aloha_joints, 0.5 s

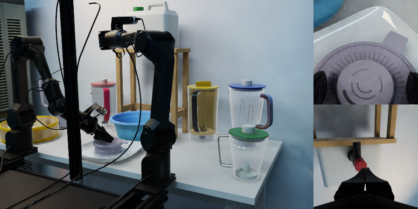R joints 67 84 -77 87 -53 -86, 310 12 436, 96 28 0, -28 96 1, 0. L joints -84 92 -23 -67 -40 28, 158 14 70, 65 -46 -61, -59 -81 -2, 72. Camera -817 -725 421, 87 46 -18, 47 -88 -1
[-1.466, 1.607, -0.403, -1.173, -0.692, 0.486, 0.72, 1.177, 1.474, -1.342, 1.522, -0.932, -1.501, 0.00]

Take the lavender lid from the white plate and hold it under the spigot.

[-1.454, 1.623, -0.403, -1.141, -0.709, 0.438, 0.68, 1.177, 1.474, -1.342, 1.522, -0.932, -1.501, 0.00]
